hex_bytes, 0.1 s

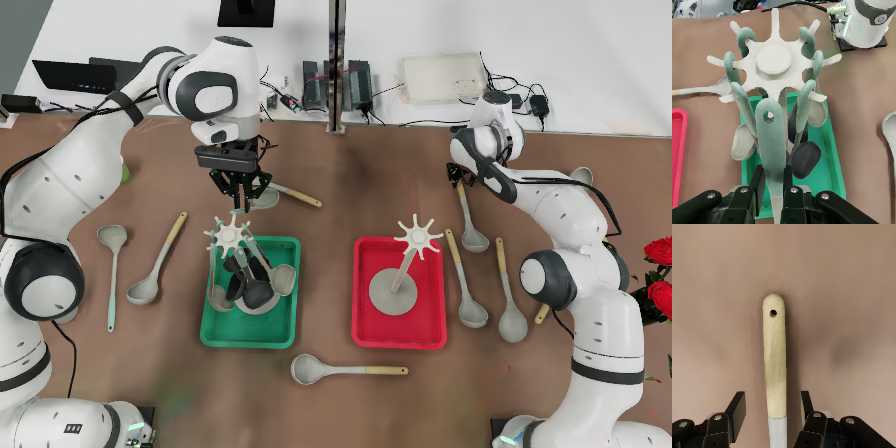R 421 1213 702, 2 99 -14, 99 -1 10, 50. L -198 890 454, -7 87 -50, -99 0 14, 19. Camera 1267, 1 91 42, 100 -2 0

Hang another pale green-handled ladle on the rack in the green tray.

8008008008008008006EB808807820800800800FFD
